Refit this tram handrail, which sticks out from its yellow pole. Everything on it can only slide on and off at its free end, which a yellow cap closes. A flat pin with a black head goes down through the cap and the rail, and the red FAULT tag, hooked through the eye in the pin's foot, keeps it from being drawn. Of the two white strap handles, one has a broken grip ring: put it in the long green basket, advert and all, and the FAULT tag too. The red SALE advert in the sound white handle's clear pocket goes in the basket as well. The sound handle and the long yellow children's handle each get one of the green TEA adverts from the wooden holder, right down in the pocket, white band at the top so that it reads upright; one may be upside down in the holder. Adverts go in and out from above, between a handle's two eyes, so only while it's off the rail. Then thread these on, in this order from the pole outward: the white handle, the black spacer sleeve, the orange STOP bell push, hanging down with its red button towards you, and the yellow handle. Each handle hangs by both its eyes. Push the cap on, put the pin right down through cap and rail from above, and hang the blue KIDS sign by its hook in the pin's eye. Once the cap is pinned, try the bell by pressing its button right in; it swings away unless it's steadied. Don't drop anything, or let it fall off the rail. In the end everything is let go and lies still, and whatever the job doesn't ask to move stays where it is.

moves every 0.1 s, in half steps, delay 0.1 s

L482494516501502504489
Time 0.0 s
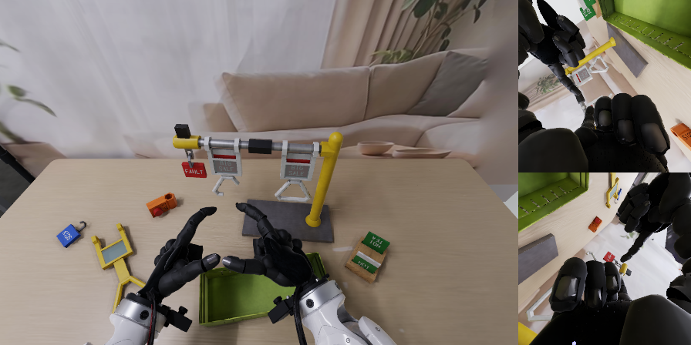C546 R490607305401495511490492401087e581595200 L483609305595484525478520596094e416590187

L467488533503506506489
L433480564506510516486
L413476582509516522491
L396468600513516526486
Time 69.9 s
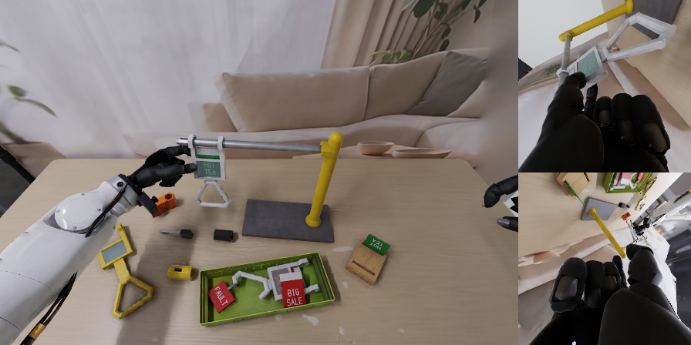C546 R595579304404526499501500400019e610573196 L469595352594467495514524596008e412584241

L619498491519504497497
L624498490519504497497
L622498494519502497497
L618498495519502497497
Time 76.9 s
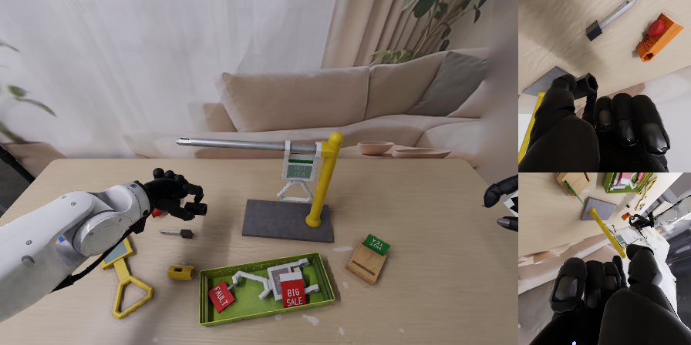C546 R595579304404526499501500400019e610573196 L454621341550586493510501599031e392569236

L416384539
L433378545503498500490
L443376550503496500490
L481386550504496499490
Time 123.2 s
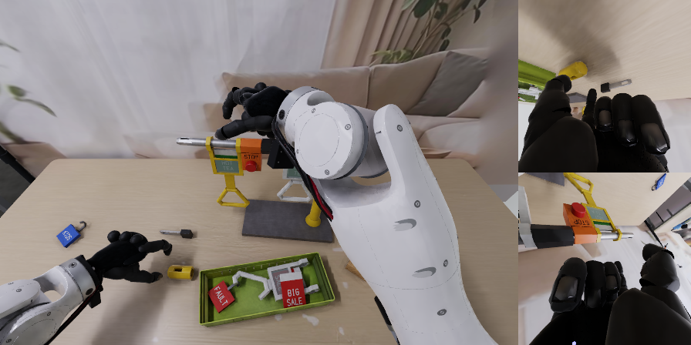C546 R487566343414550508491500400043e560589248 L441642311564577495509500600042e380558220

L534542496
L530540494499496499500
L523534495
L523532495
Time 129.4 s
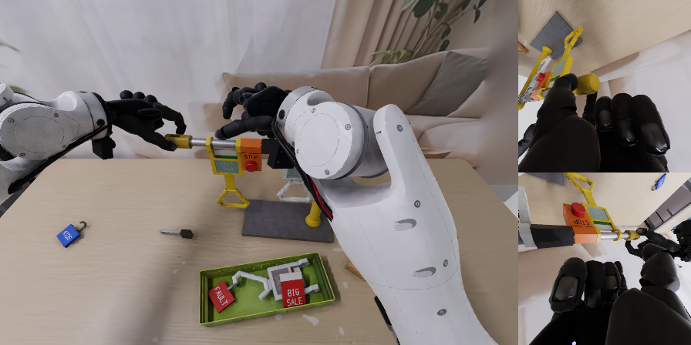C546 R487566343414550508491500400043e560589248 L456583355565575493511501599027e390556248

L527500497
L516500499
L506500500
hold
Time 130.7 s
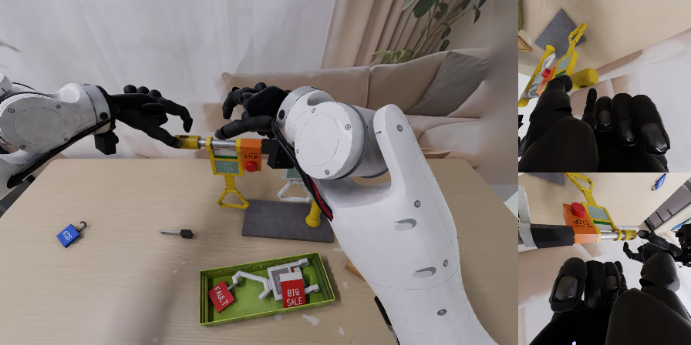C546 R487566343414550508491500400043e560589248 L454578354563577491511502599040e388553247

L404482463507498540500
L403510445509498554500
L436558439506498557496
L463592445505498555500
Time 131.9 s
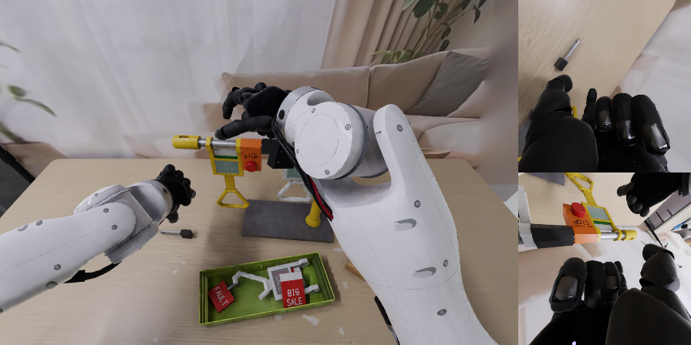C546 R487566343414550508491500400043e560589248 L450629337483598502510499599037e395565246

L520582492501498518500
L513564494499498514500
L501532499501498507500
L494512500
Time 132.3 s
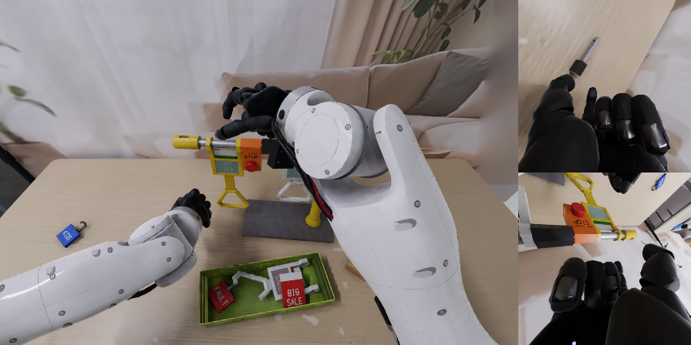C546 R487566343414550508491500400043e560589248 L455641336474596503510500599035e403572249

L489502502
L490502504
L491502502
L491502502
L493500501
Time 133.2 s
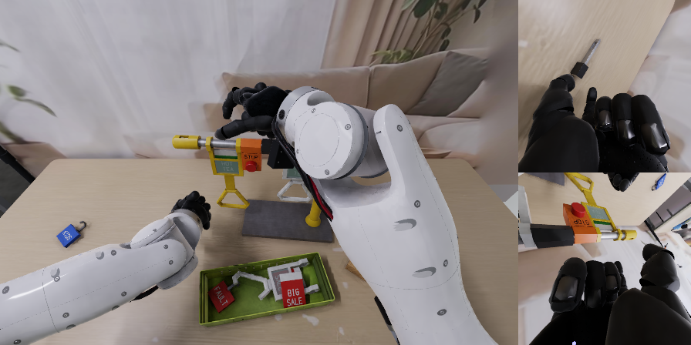C546 R487566343414550508491500400043e560589248 L454642336473596503509500600035e403572248

hold
L496514501500502500500
L489530502500506500500
L484538501
L485538498
L490536498
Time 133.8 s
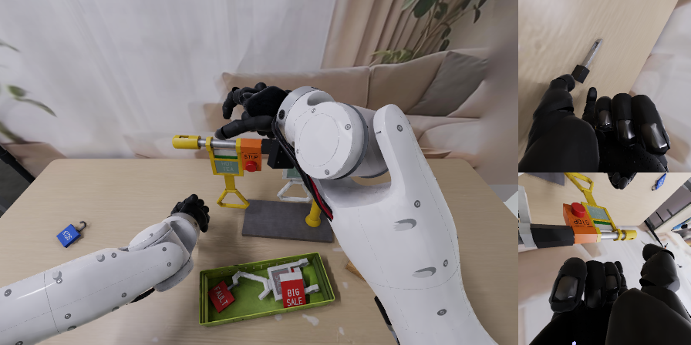C546 R487566343414550508491500400043e560589248 L451647337473596504512499599035e403573247

L493534498500502500500
L494524497499502501487
L497514497499500501487
L503510497500500500484
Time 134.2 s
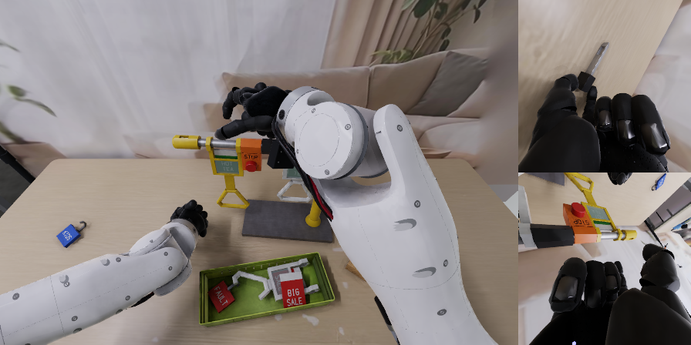C546 R487566343414550508491500400043e560589248 L450652337473596504512499599021e404574247

L503510497500502500490
L502508496499502501488
L502506496497500500493
L502506496497500500494
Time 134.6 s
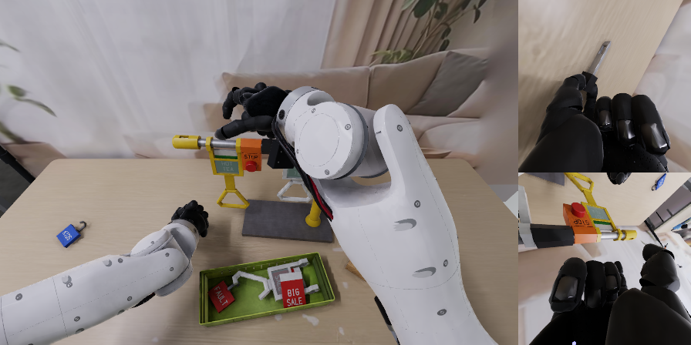C546 R487566343414550508491500400044e560589248 L451652337474596505513498599011e404574247

L500506494497500500494
L500506494
L500506494
L500504494
L502504496
L500504497
L500504497
L500502497
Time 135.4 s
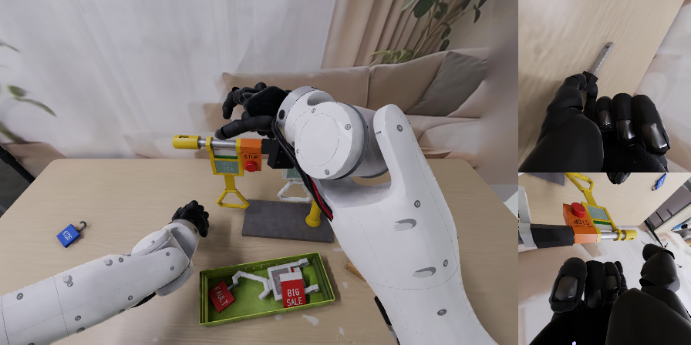C546 R487566343414550508491500400044e560589248 L451652337474596504512499599010e404574247

hold
L500502497
hold
L500502497
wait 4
L499482499
L499462499
L497418503502500493494
L497382508504500483494
L488356514504500469494
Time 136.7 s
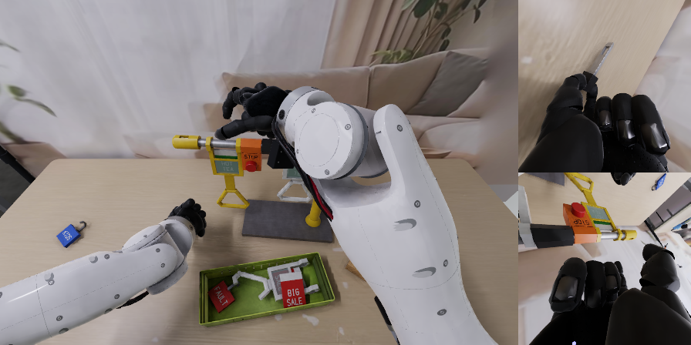C546 R487566343414550508491500400044e560589248 L450642334478598500512503599010e398569245

L485348513502500460494
L489342521503498456494
L502340526503498456494
L510342532503498456494
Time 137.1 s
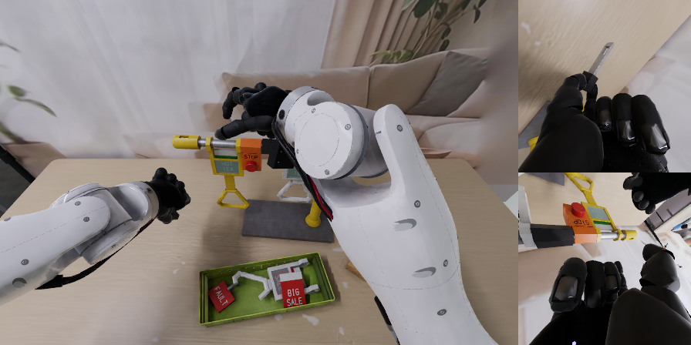C546 R487566343414550508491500400044e560589248 L449616334508600495512504599010e388560240

L514342536503498456494
L517344539503498456494e494486503
L519346539503498456494e504494510
L519352539501496456494
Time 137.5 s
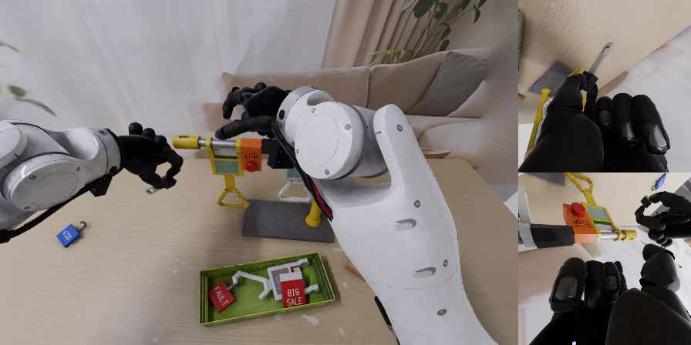C546 R487566343414550508491500400044e560589248 L454589339539592492513503599010e385555240

L519354539501496456494
L519352542501494450494
L516356545501494448494
L508384547498494445494
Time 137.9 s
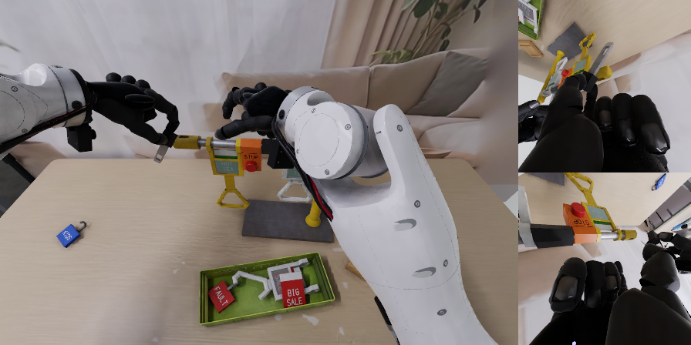C546 R487566343414550508491500400044e560589248 L459563345568572489512504599010e388555244

L499406547497496443494
L488450546495496445494
L482482546495494447494
L493512534496494463494
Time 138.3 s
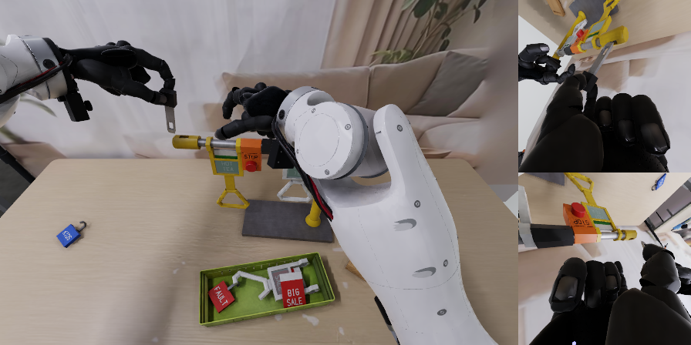C546 R487566343414550508491500400044e560589248 L459552352591540487512503599010e392559248

L506516522498496477494
L508504509501498489494
L500494506
L494488505
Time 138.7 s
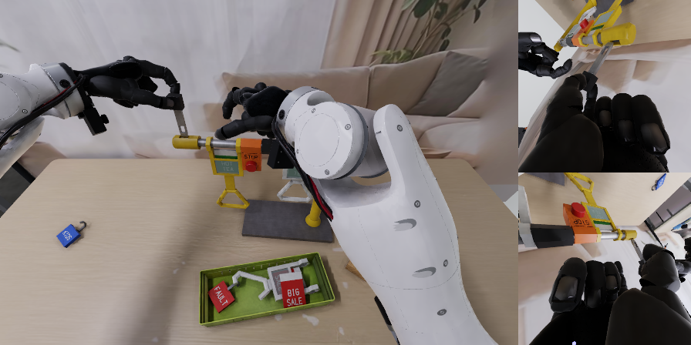C546 R487566343414550508491500400044e560589248 L461556355595530488512504599010e394563248

L494488505
L496488504
L497492503
L499494501
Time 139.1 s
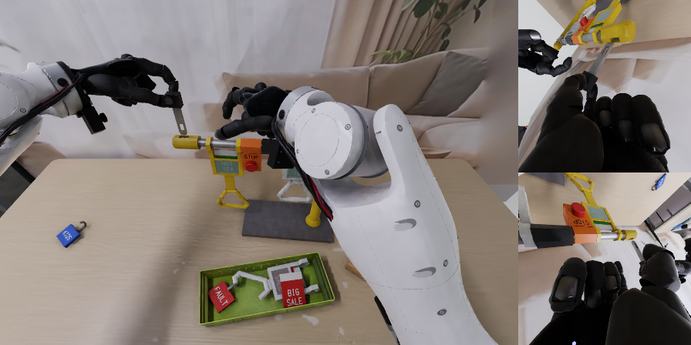C546 R487566343414550508491500400044e560589248 L460555355595530489511503599010e394563248

hold
hold
hold
hold
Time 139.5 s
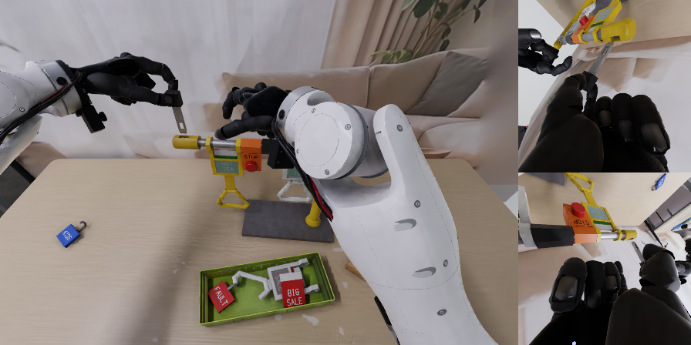C546 R487566343414550508491500400044e560589248 L460554355595530489511503599010e394563248

hold
L496506501
L494512503501498499494
L496522501
L499530499
L500532497
L501532499
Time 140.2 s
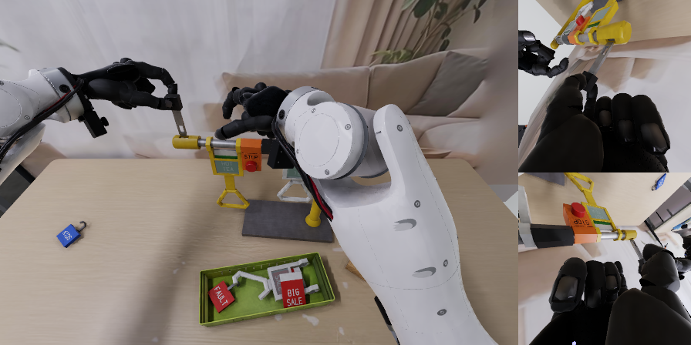C546 R487566343414550508491500400044e560589248 L459558356595529491509502600010e394564247

L503524497
L503514497
L501506499
L501506499
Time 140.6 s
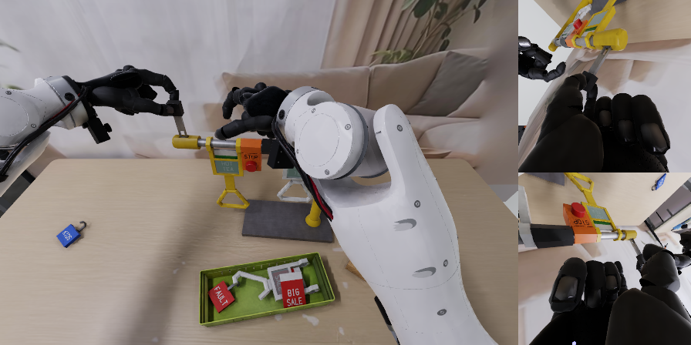C546 R487566343414550508491500400044e560589248 L459560355595529491509502600010e394565246

L501506499
L501504499
L501504499
hold
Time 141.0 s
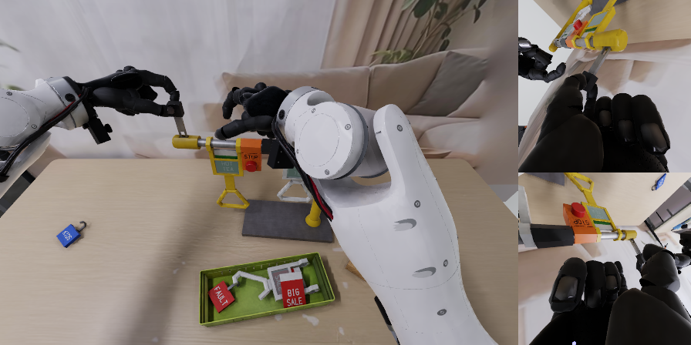C546 R487566343414550508491500400044e560589248 L460561355595529490510502599010e395565246

hold
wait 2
L500516500
L500532500
L500550500
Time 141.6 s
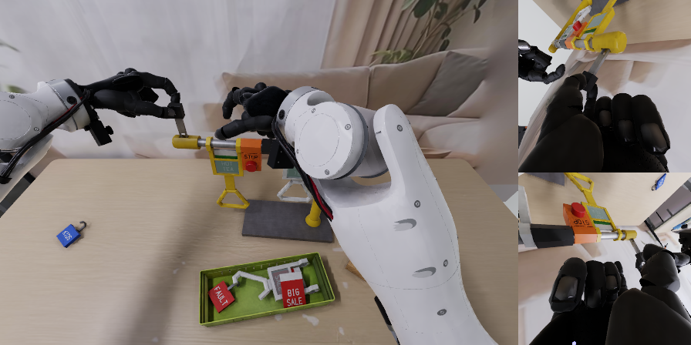C546 R487566343414550508491500400044e560589248 L460564355595530490510502599010e395566246

L500558500
L499552499
L499544499
L500522500
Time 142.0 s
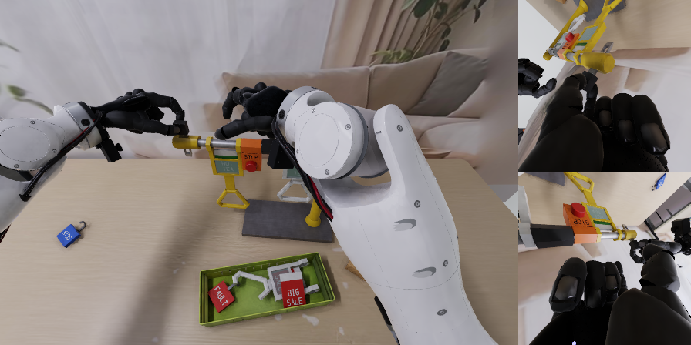C546 R487566343414550508491500400044e560589248 L460573355595530490510502599010e396568245

L500508500
hold
hold
L500502500499500501527
L499502501499500501527
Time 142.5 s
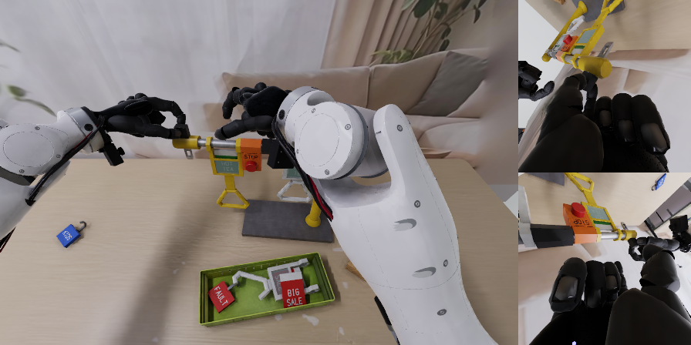C546 R487566343414550508491500400044e560589248 L460574355595529490510502599013e396568244

L496500501500500500516
L494494503
L476488503
L453482505
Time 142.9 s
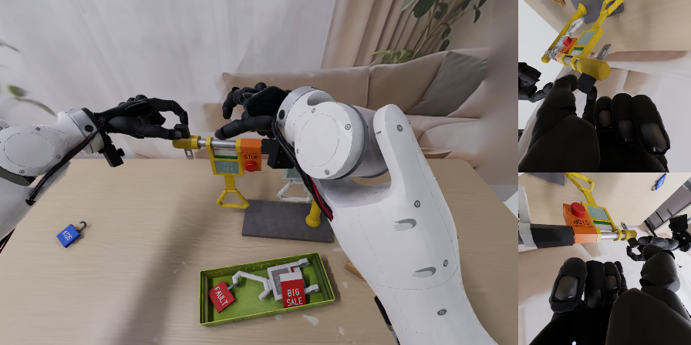C546 R487566343414550508491500400044e560589248 L458575355595530489511503599028e395567244

L419492503500494506500
L400504500498490513500
L390538487495482521507
L392564477495478527507
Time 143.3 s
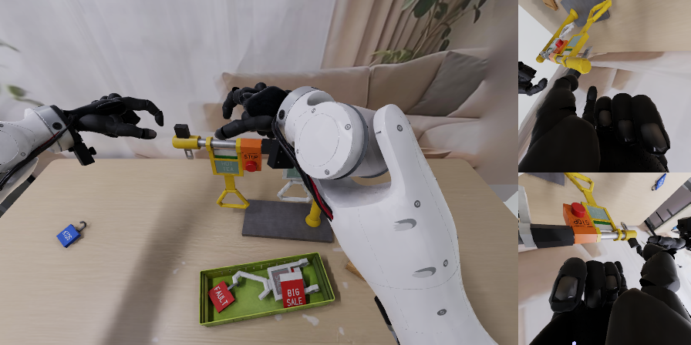C546 R487566343414550508491500400044e560589248 L440576355593537495504504600031e390564239

L397580470493476531509
L398580471493476531506
L398578471493478531507
L398580471493478531505
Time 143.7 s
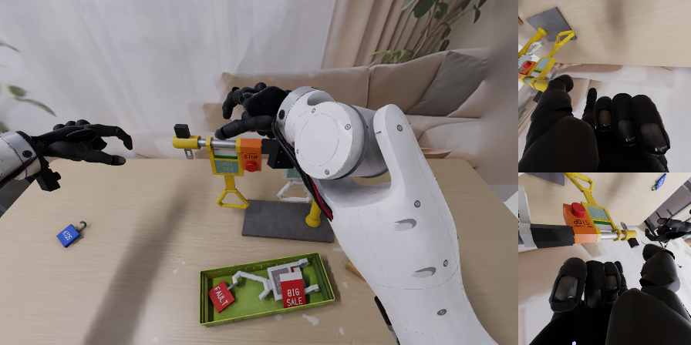C546 R487566343414550508491500400044e560589248 L419593349582557507486508599040e383560229

L398578471493476531508
L399582470493476531506
L401582469493478531507
L401584469492478529505
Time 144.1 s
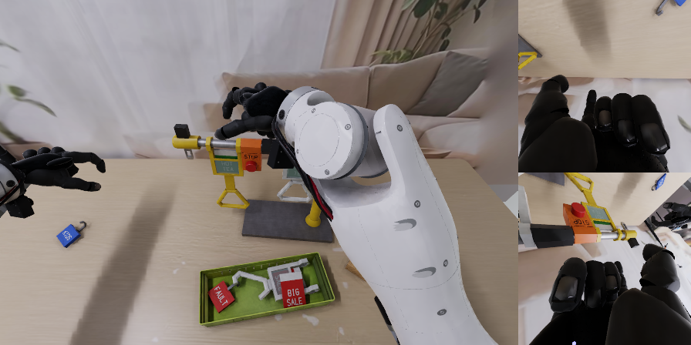C546 R487566343414550508491500400044e560589248 L399609344565574517469506595049e379556222

L397584470492476529507
L394584470493474531505
L397582470493476531507
L399580470492478529505
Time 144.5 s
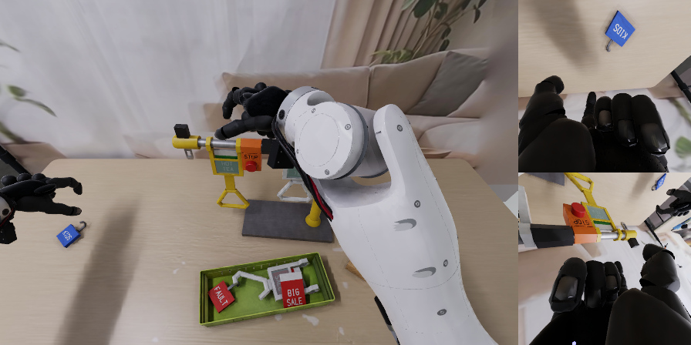C546 R487566343414550508491500400044e560589248 L377625338544587522452502588057e379557220

L415570475495480524506e514530501
L427560480495482521500e515532502
L447542486498486515500
L458528492499488511500
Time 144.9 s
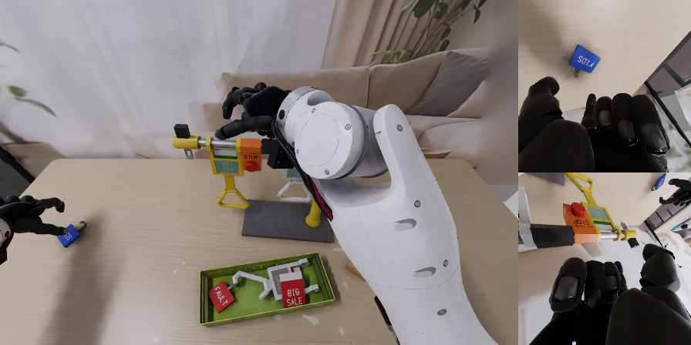C546 R487566343414550508491500400044e560589248 L363637334527593523443497582062e381561220

L479514498500494506500
L493502501
L498494504
L500496503
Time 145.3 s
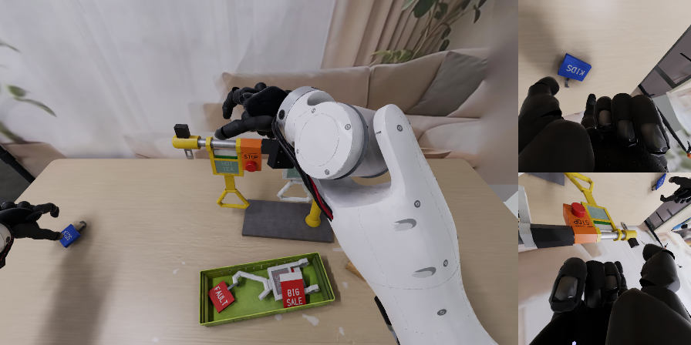C546 R487566343414550508491500400044e560589248 L360639333525594523441496581062e382562220

L500496503
L500496503
L500496503
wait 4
L497518500
L494534500501500499500
L496550496
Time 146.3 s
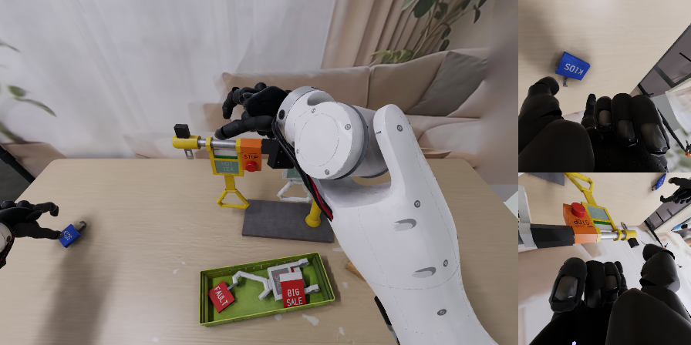C546 R487566343414550508491500400044e560589248 L359641334524594524440495580062e383564221

L499554496500504497500
L503546500
L504536502
L507528505
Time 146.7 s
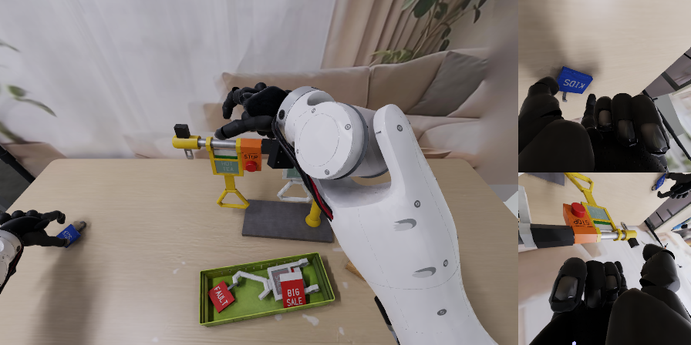C546 R487566343414550508491500400044e560589248 L359650334525594524441495581062e387568224

L508528506
L506518503499500499484
L504508499499500499484
L504502499500502500460
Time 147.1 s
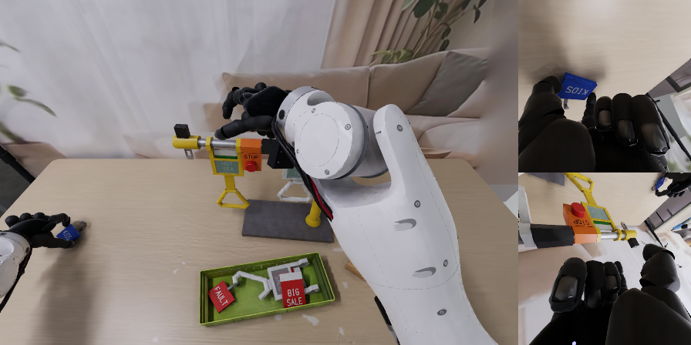C546 R487566343414550508491500400044e560589248 L360653335525594524441495581053e389570226

L506504500500502500460
L506504500500500500460
L504504499499500499460
L501502499
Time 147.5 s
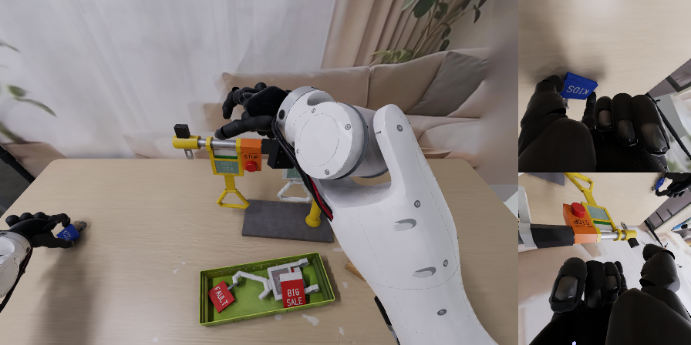C546 R487566343414550508491500400044e560589248 L360653335525594524441495581053e389570226

L501502499
L504504499
L503504497
L501502499
hold
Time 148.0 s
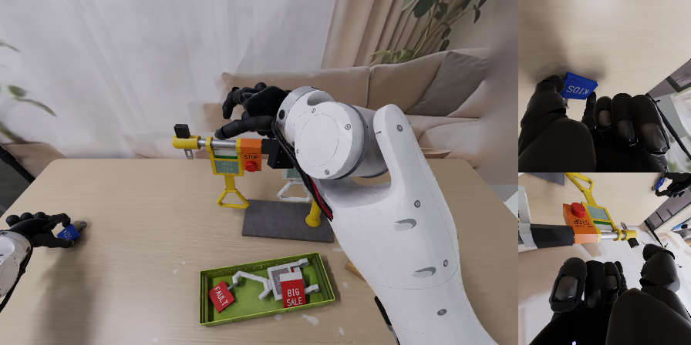C546 R487566343414550508491500400044e560589248 L360653335526594524441495581053e388570226

hold
hold
L503480497
L504456496
L528452486
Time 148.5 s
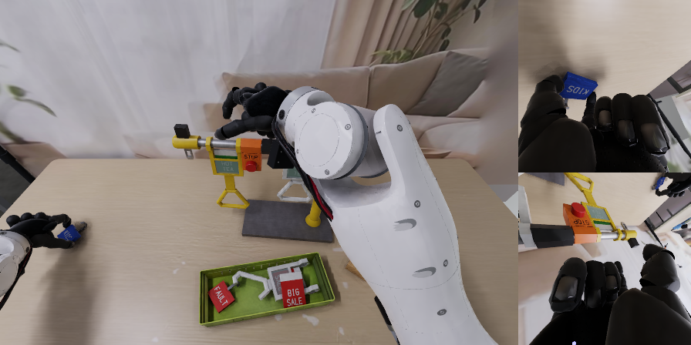C546 R487566343414550508491500400044e560589248 L361650334527594522442497581053e387568224

L555460474
L597484449
L617494439
L631500429
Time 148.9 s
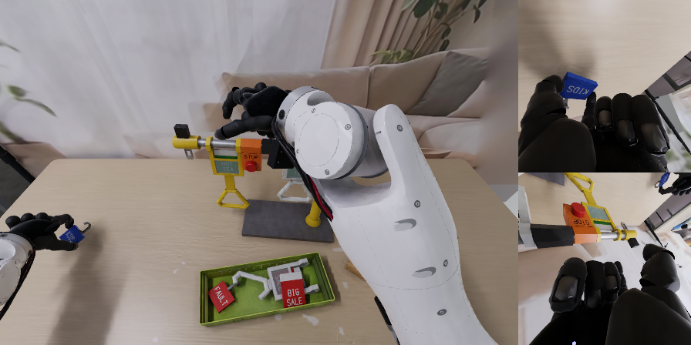C546 R487566343414550508491500400044e560589248 L377645326525594524441496580053e382564215

L631498429
L629498431
L631500429
L632500428
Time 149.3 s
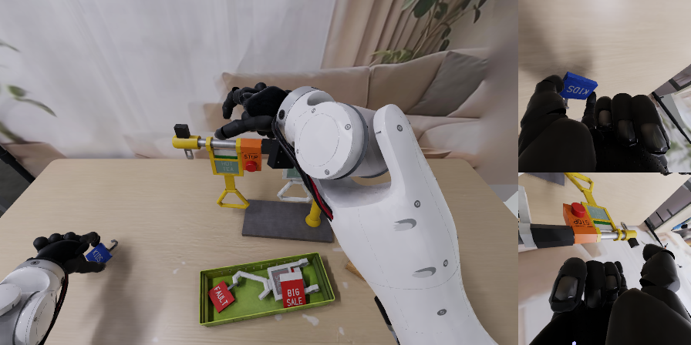C546 R487566343414550508491500400044e560589248 L401645312525594524441495581053e381563209

L633498430
L632498431e527544476
L632498431e544560462
L628500429
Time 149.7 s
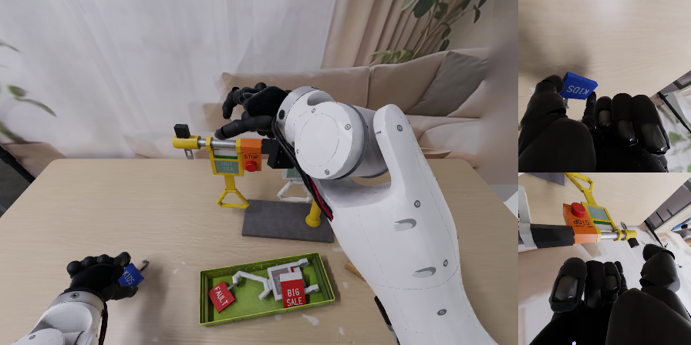C546 R487566343414550508491500400044e560589248 L427645299524594523442495582053e387570203

L622500432
L599504442
L579506453e566546448
L549516471e556532457
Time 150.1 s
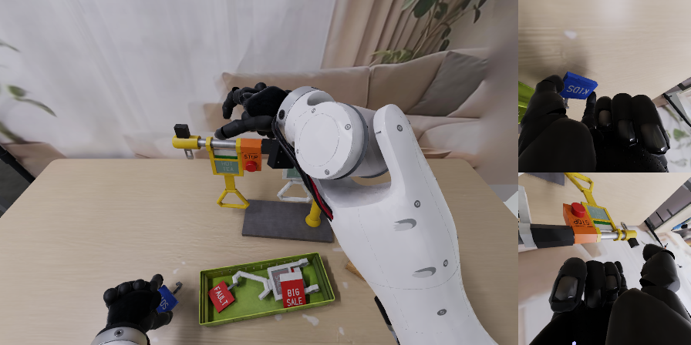C546 R487566343414550508491500400044e560589248 L447646288525594524442495581053e399582194

L529530481
L504534496
L499536499e540516469
L497522500e534512472
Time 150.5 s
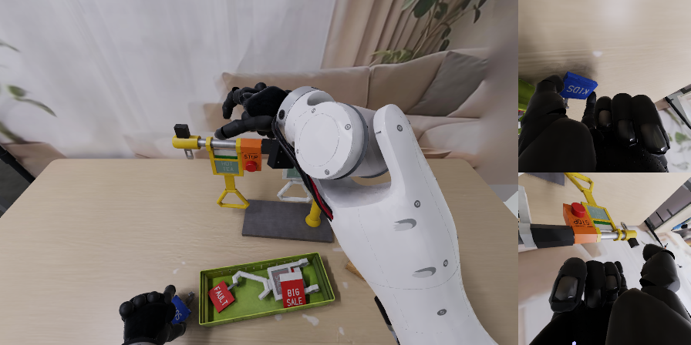C546 R487566343414550508491500400044e560589248 L452652285526594523443496582053e406586189

L492508500
L491500502
L494500500
L494500500
